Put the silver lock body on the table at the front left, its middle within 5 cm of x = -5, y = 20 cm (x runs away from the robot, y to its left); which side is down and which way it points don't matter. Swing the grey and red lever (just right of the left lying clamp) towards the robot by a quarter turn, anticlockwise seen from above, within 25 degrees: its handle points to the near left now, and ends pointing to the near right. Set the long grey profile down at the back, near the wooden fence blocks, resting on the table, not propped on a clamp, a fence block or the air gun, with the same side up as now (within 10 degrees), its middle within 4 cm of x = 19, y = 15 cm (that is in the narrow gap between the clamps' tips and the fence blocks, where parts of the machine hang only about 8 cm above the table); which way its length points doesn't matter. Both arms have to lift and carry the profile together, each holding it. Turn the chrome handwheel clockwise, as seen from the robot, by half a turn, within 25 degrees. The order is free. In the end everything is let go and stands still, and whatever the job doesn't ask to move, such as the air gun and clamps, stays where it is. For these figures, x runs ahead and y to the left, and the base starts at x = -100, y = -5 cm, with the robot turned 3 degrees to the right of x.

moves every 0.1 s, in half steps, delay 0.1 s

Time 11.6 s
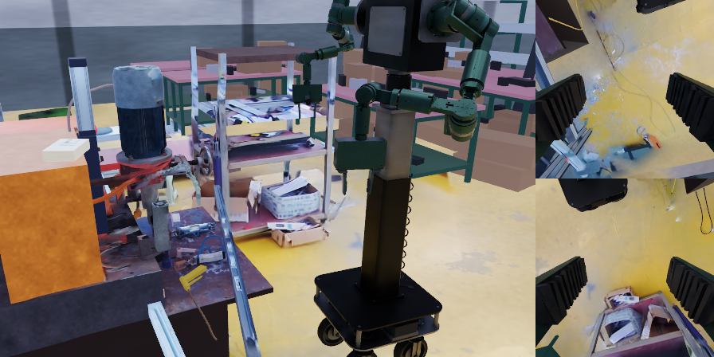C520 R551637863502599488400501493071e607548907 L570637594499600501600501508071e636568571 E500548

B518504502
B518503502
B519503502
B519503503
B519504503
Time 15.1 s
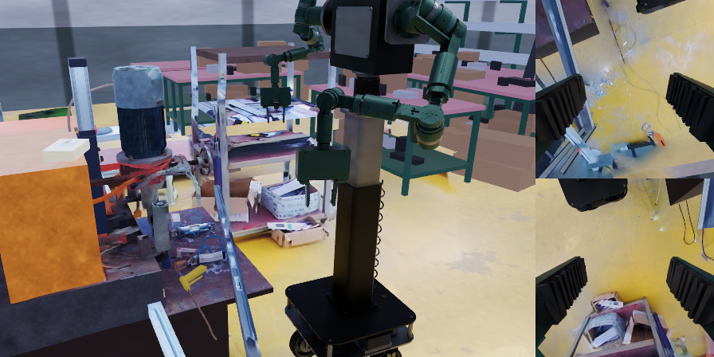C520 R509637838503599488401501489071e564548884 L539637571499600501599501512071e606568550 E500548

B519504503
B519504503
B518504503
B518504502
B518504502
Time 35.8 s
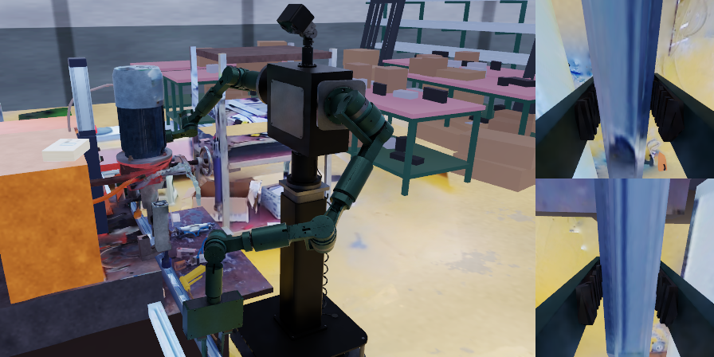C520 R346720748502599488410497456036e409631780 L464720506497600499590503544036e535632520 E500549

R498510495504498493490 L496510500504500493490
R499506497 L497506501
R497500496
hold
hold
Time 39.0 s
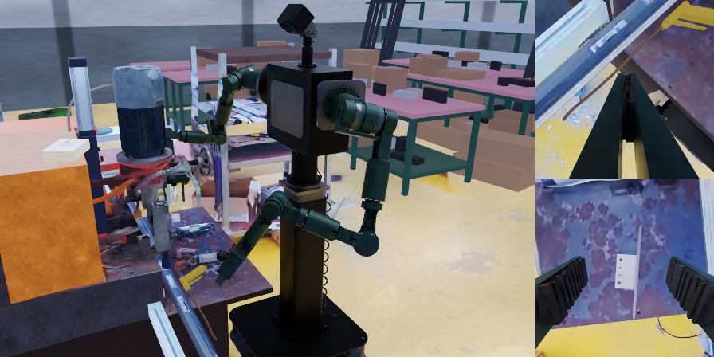C520 R398703731512593465405501468070e442647799 L463695561448584516530500595000e568653542 E500549

Re495496506 L457502615
Re495494506 L454504613
L451504614
L452504612
L447504608
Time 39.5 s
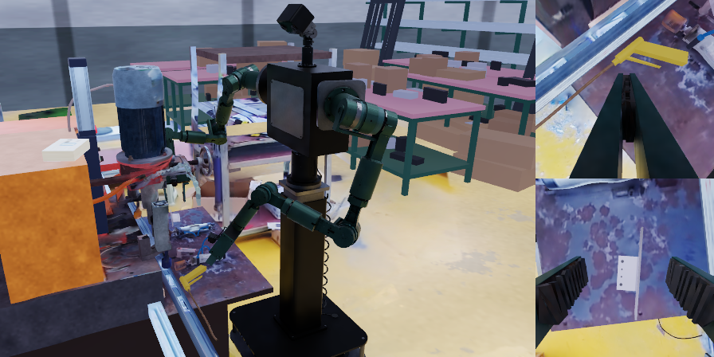C520 R398703731512593465405500469070e442646800 L451697595446583516526499596000e555657566 E500549

L445504604
L446506594
L446508585
L443508581e435476532
L440510582e429470525
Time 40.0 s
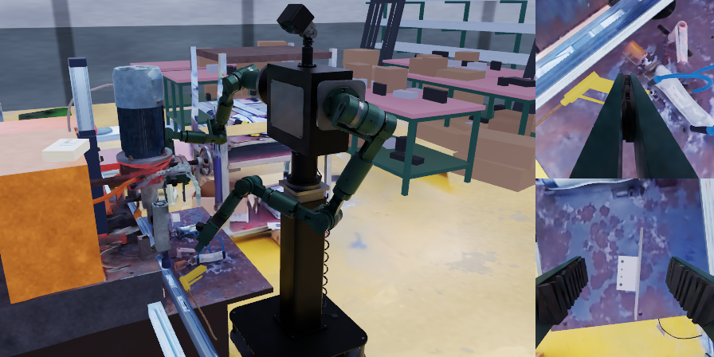C520 R398703731512593465405500468070e442646800 L438700618446583516526499596000e541653581 E500549

L439510577
L441508576
L454506560
L466504545e451468509
L481500524e468482493
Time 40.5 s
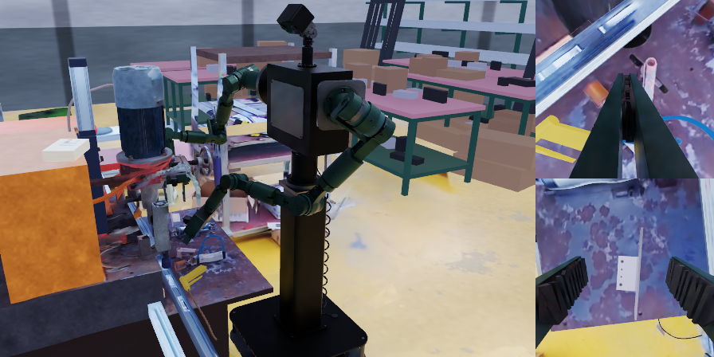C520 R398703731512593465405500468070e442646800 L424703638446583516527498596000e526645590 E500549

L492498503
hold
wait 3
R496520504500504500500 L501522503
R491540509500506500500 L501544507
R494548508501506498500 L500552509
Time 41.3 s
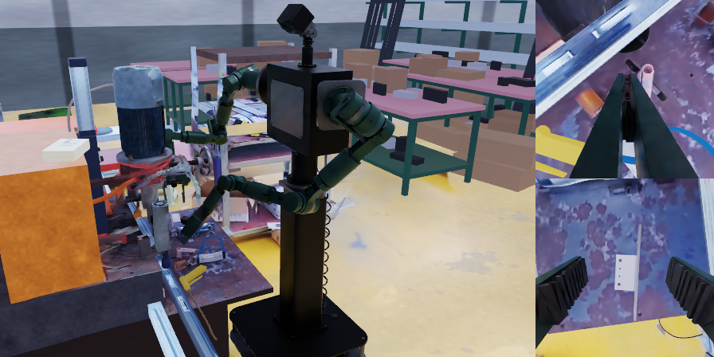C520 R397706732511593464404500471070e443647800 L422707640446583516527499596000e522642590 E500549

R495548506501506498500 L501554512e488492501
R497546505 L510534516e490496493
R499544502 L516512517
R500538500 L522508522
R500534500 L523506525
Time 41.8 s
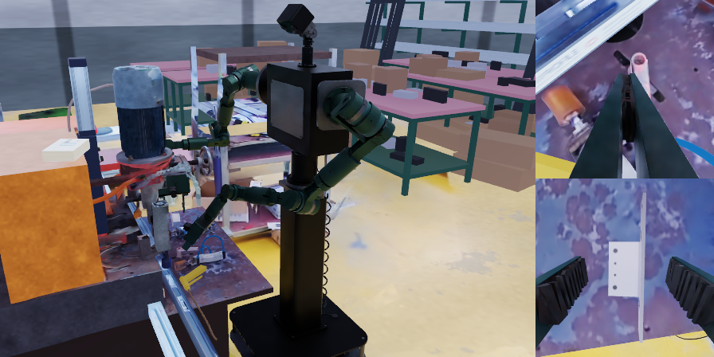C520 R397719733511593465404501473070e446649798 L423713645444581517527499596000e521642592 E500549

R500520500 L519506528e495496502
R501504498 L511502530e487490503
R500500500500500500460 L504500531
R502500501500500500460 L501500534
R502500501500500500460 L496500534
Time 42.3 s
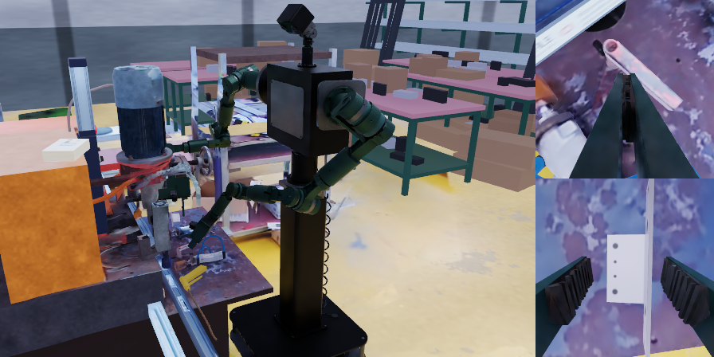C520 R397721733511593465404502473049e447649797 L427715652446582515526499597000e520639595 E500548

R499502502500500500460 L493502532e469472516
R500502500500500500463 L487500529
R500500500500500500464 L482500527
R500500500500502500464 L490500515
L495496502
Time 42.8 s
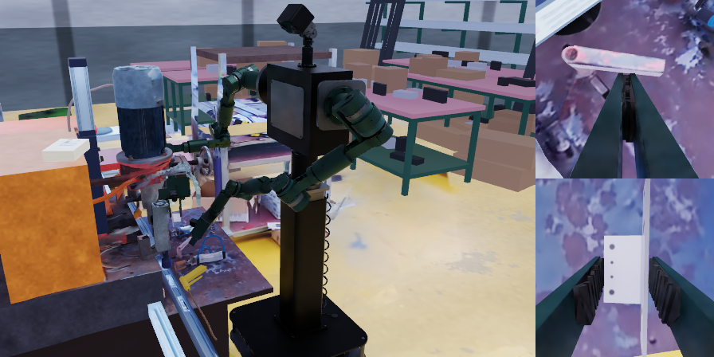C520 R397721733511593465404501473038e447649797 L426716660447583516526498596000e513632598 E500548

hold
hold
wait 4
R500472500 L508480484
R500446500 L515458470500502500500
R505430496 L512434459
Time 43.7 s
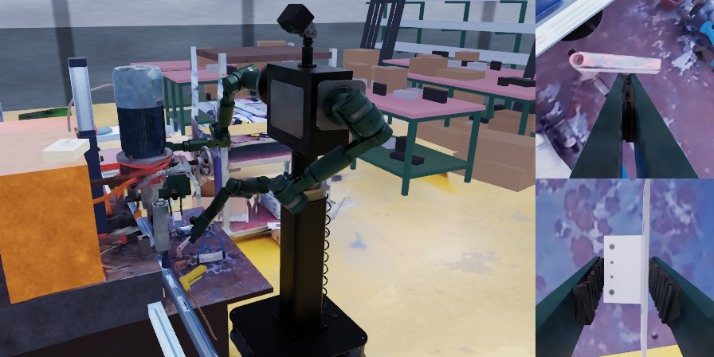C520 R397718733511593465403502474038e447649797 L427712658447583517527498596000e511632593 E500548

R510422489 L510416454
R538448461499506502490 L529432430
R563474433499512502490 L549454408
R576488420500514500490 L560476396
R576496415500516500490 L563490393
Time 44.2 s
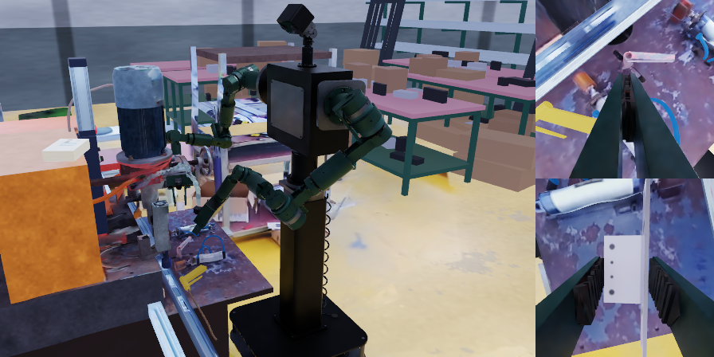C520 R406704723508593464402501481038e450651795 L435695640446583517528499596000e511635567 E500549

R583496416498514499490 L566494392
R585494420497514501490e556522452 L568494393
R590494424499514502490e562518453 L566494392
R590494429500514500490 L564494391
R594492433500514500490 L560496389
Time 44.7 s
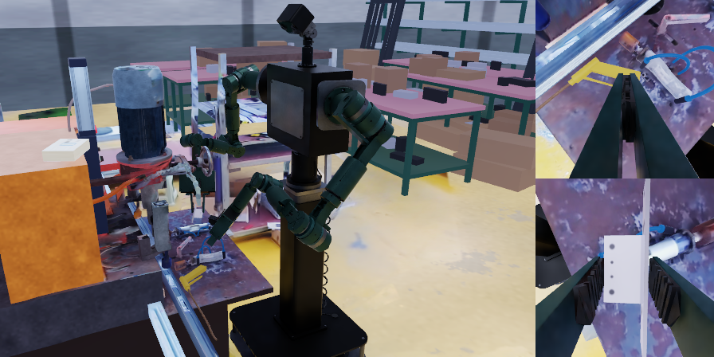C520 R432702700502593464400501498038e459656782 L454692609446583517528499596000e529638536 E500549

R597490437500514500490e266424545 L557498388e593494415
R611496448504512502490e345454483 L553500386e598486420
R613496449504514502490e473502428 L553502386
R590490429498510504490 L548502383
R584492417497512501490 L546504382
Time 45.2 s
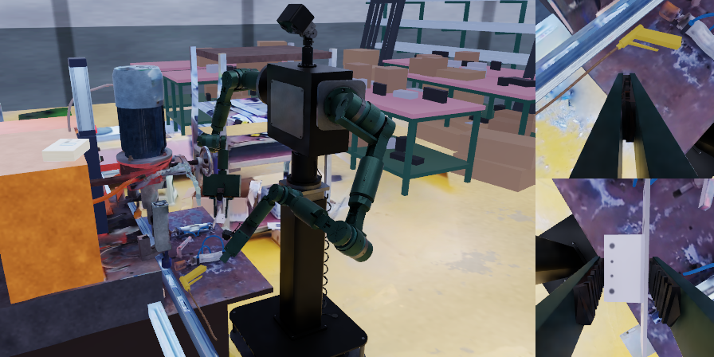C520 R455700684496593464400500510038e444652775 L466691581446582516528499596000e551633515 E500548

R574494407498510499490 L543502389e590450442
R564496400501508498490e562508390 L541502397e583450455
R554498393500508500490e552496392 L533504422
R545500388497506501490 L522502444
R539504388498506499490 L512502472
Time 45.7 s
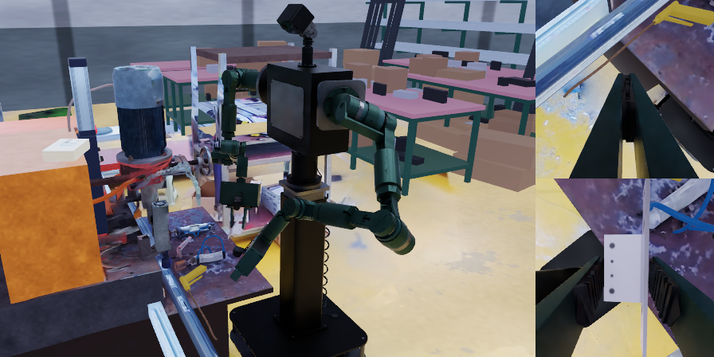C520 R474700655493593464402500520038e464655745 L476691555446582517528499596000e571619500 E500548

R535508390500506500490 L504502493
R519526395
R504544399500502500490
R492546422
R490546444e478476455 Le504510506
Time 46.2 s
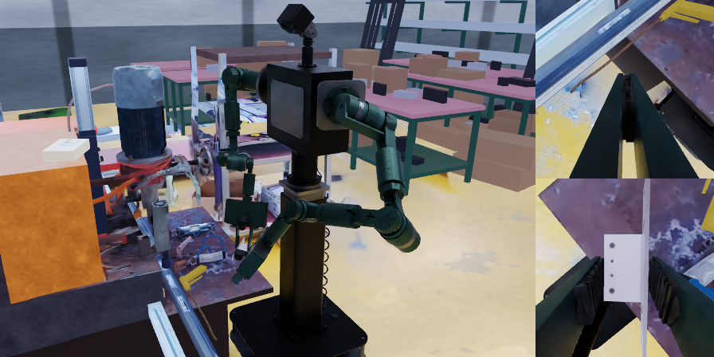C520 R478709629491593465403500523038e471649725 L477691553446583516527499596000e573617499 E500548

R492546467e473484473 Le505512507
R495544484
R497542492
R497542496
R498524499e488498496
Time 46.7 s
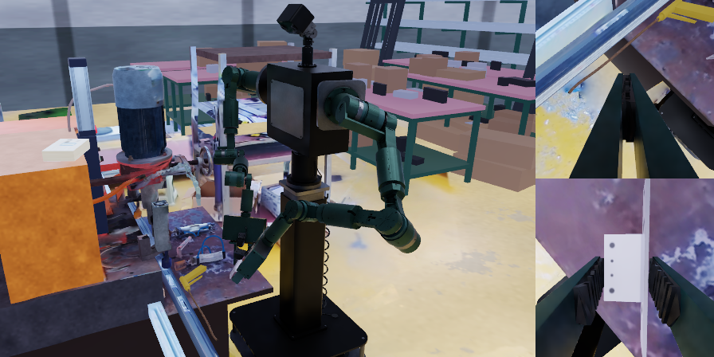C520 R477721624491593465403499523038e469646719 L477691554446582516527499596000e574618500 E500548

R500506500e487498498
hold
hold
R500500500500500500522
R500500500500500500522
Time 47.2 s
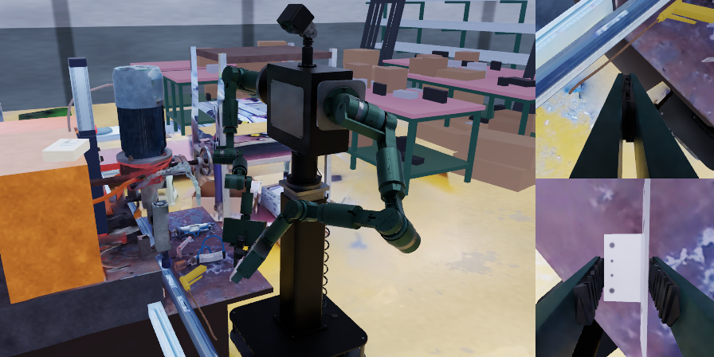C520 R477721624492593464403500523041e468646718 L477691554446582517528499596000e574618500 E500548

R500500500500500500518
R500500500500500500506
hold
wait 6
R500476500
R499452497
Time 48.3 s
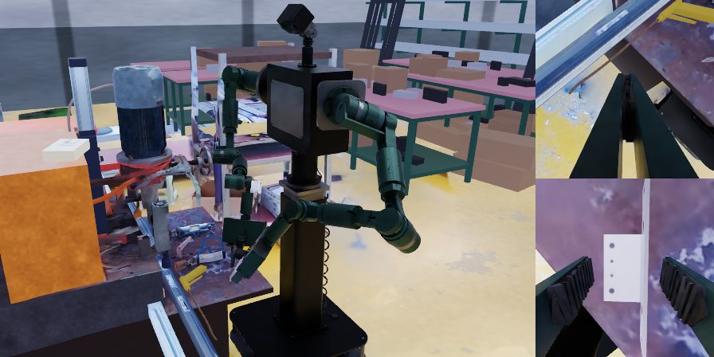C520 R476719624491593465403499523059e467646719 L477691554446582517528499596000e574618500 E500548

R504436506
R510428516
R519432525e479502505
R525436535e478502509
R519452530
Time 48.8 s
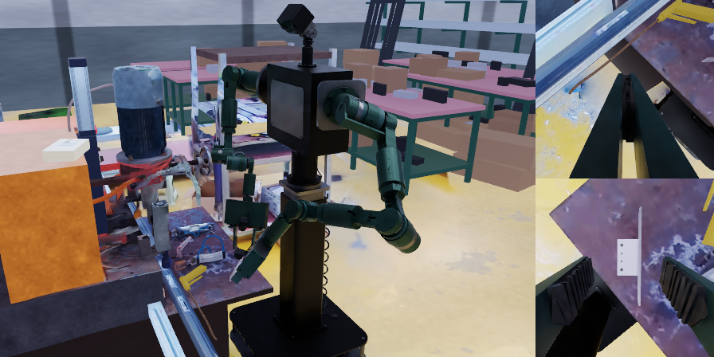C520 R480701629491593464403500523059e465646719 L477691554446582517528499596000e574618500 E500548

R513466522
R507482513
R501496503
hold
hold
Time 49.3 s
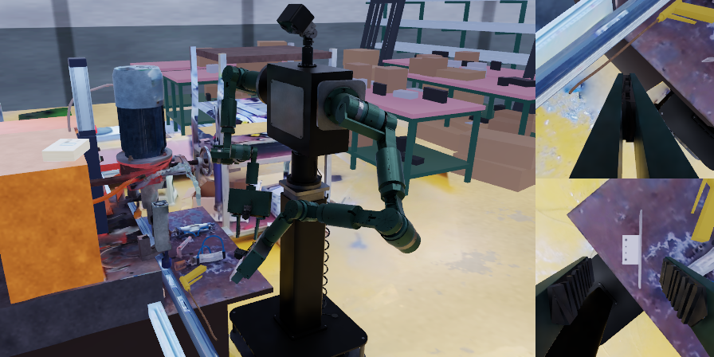C520 R482695631491593464403500523059e465646720 L477691554446582517528499596000e575618500 E500548

B495501500
B490501500
B485501500
B482500500
B482500500
B482499500
B482499500
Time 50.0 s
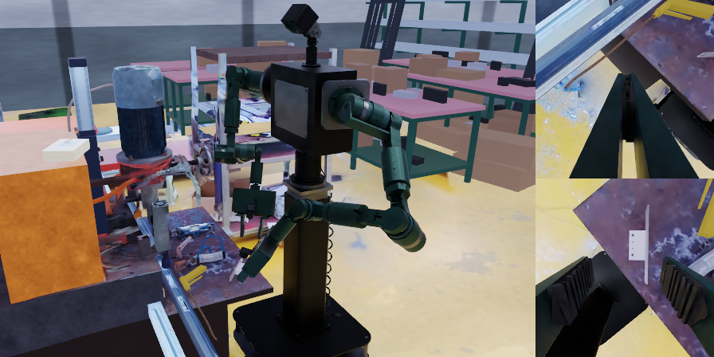C520 R486695633491593464403500523059e469646722 L481691556446582517528499596000e578618502 E500548

B482499500
B481499500
B481499500
B481499499
B482499500
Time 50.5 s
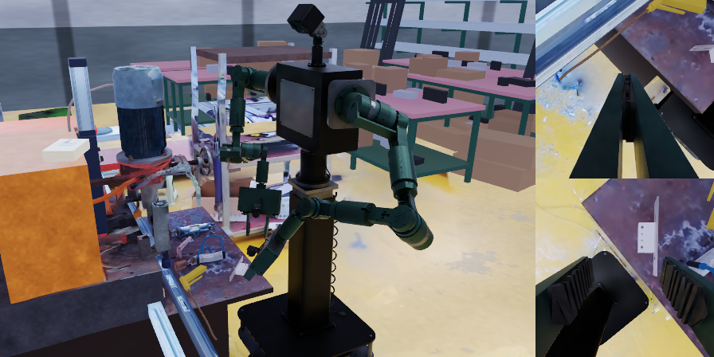C520 R491695635491593464403500523059e474646724 L486691558446582517528499596000e583618504 E500548

B482499500
B482499500
B482499500
B481500500
B481500500
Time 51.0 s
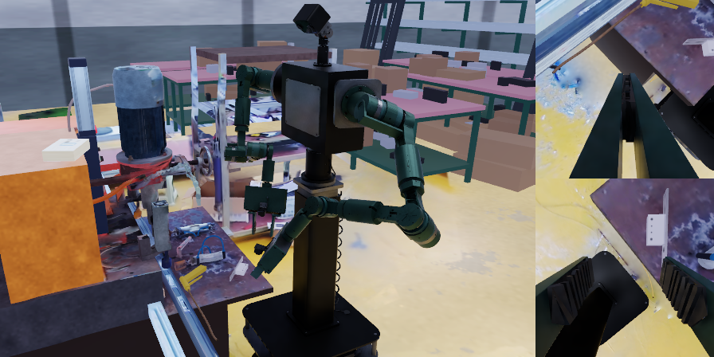C520 R496695638491593464403500523059e479646727 L491691561446582517528499596000e589618507 E500548

B481500500
B481499500
B482499500
B482499500
B482499500
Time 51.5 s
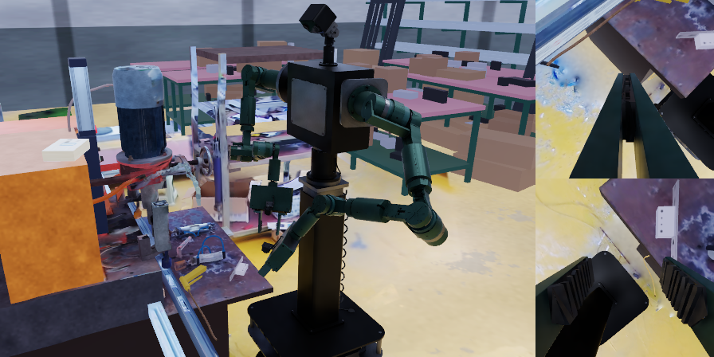C520 R502695640491593464403500523059e484646729 L497691563446582517528499596000e594618510 E500548

B482499500
B481499500
B481499500
B481499500
B482499500
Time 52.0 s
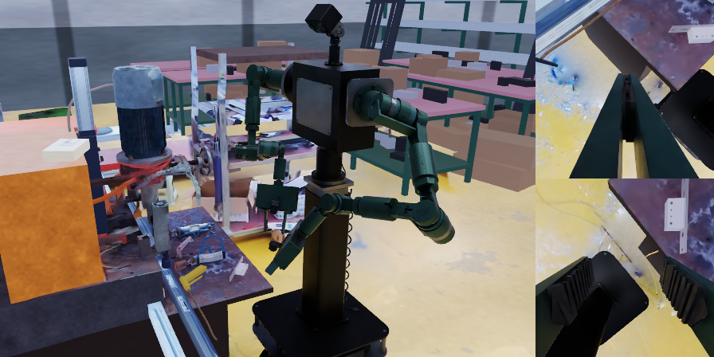C520 R507695643491593464403500523059e490646732 L502691566446582517528499596000e599618512 E500548

B482499500
B482499500
B482499500
B481499500
B481499500
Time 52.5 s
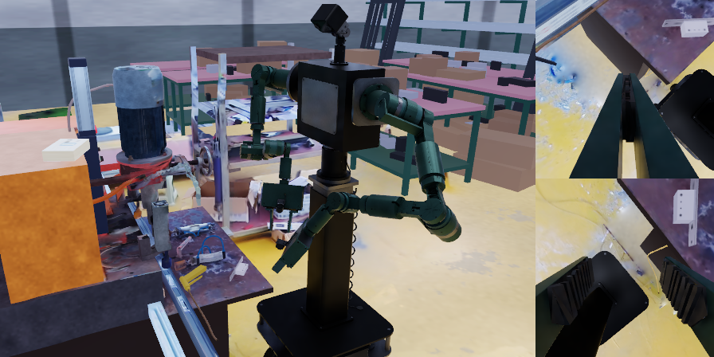C520 R512695646491593464403500523059e495646735 L507691569446582517528499596000e604618515 E500548

B481499500
B486499500
B492499499
hold
hold
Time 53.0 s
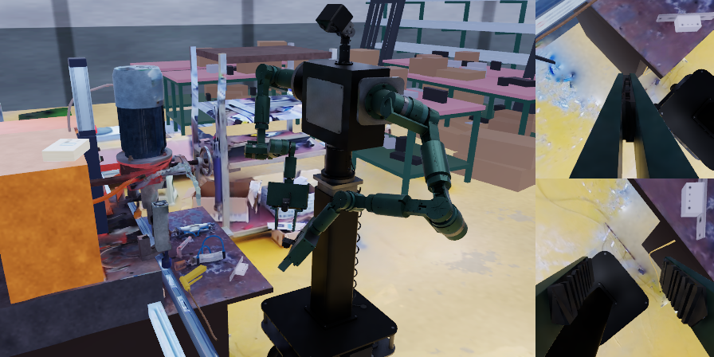C520 R517695648491593464403500523059e499646737 L512691571446582517528499596000e609618517 E500548

hold
hold
R487492507498496508473
R476482512499490515473
R461470519499486524482
R451462522498484530493
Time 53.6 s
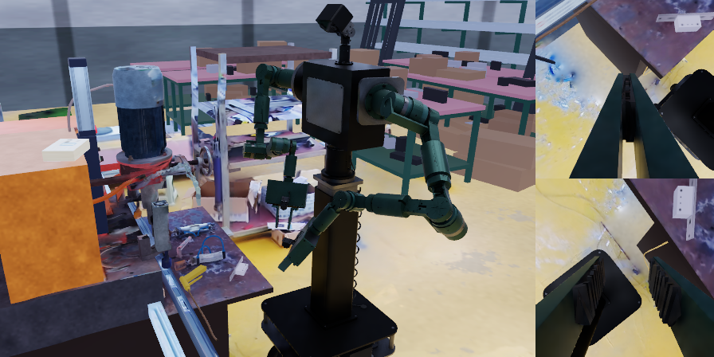C520 R512692651484591463402489517035e494646738 L512691571446582517528499596000e609618517 E500548

R436454528496480538500e437488504
R427444533495476545500e425484507
R418438537497472550500
R416434538498472553500
R414432537502472555500
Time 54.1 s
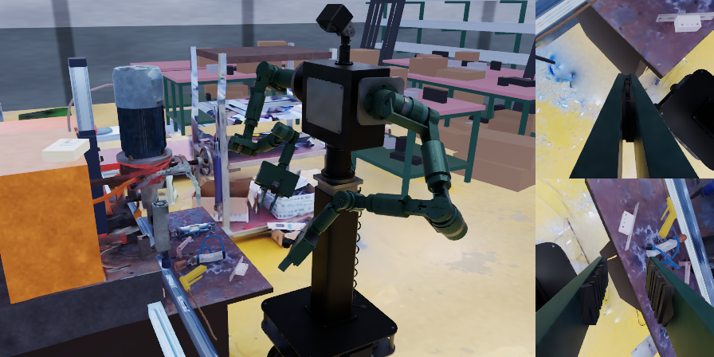C520 R492677660457577453414449495033e478641739 L512691571446582517528499596000e609618517 E500549

R417428536504472558500
R424428531510476559500
R431428526517480560500
R444428519524484559500
R453432514527488558500
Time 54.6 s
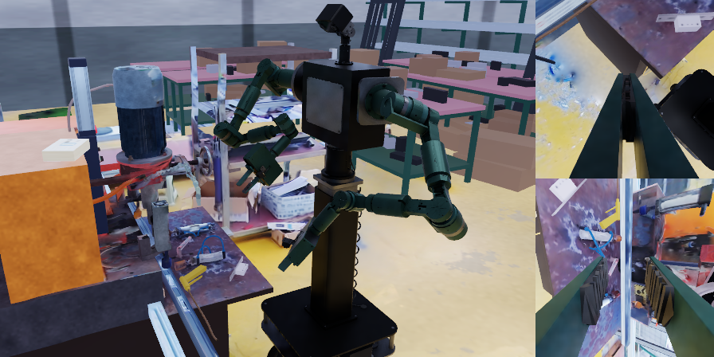C520 R472657669432552449458415469033e463629734 L512691571446582517528499596000e609618517 E500549

R461434507529492557500
R464434504531496558500
R469436504530496556500
R469440504529496553500
R471446503525496548500e497470479
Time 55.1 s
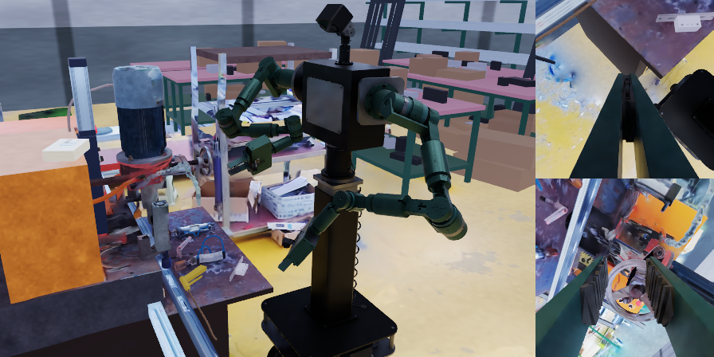C520 R462640671413523456508419442033e462615722 L512691571446582517528499596000e609618517 E500549

R476452503523496543500e497478487
R482462504519498534500
R485468504515498528500
R488476501512498522500
R491482500508500515500e495502506
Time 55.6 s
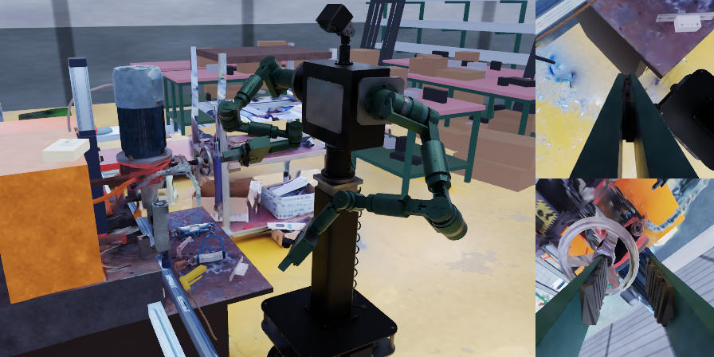C520 R457631671410504456531435431033e461609718 L512691571446582517528499596000e609618517 E500549

R496492500504500506500e495510509
hold
hold
hold
R482500491
R464500482
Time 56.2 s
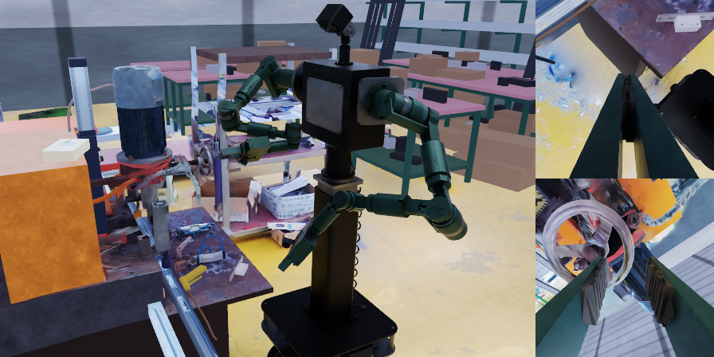C520 R455629670410501455535439429033e459608719 L512691571446582517528499596000e609618517 E500549

R460500482
R460498482
R463500484e476506526
R467500486e478508525
R481502493499500502468
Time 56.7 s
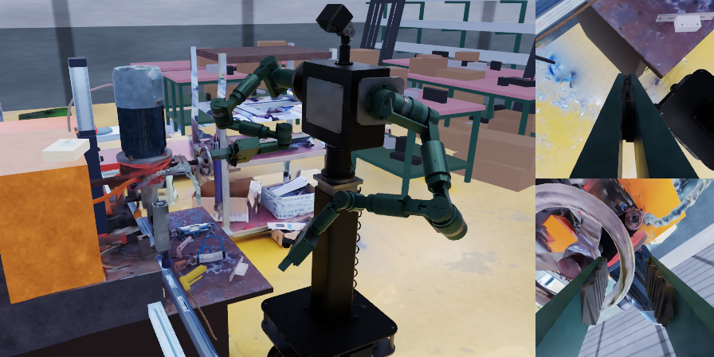C520 R445628665411501455535438429033e453607723 L512691571446582517528499596000e609618517 E500549

R494500499501500503468
R499500502500500500478
R499500502504500502486
R499500502504502502486
R498500504502502501486
